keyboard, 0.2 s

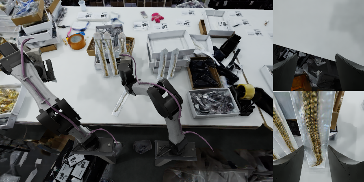R -82 736 630, -14 16 98, 99 2 14, 42. L -446 608 417, -14 86 49, 96 -1 29, 70. Camera 878, 0 86 51, 100 0 0

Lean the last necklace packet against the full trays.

R> x14
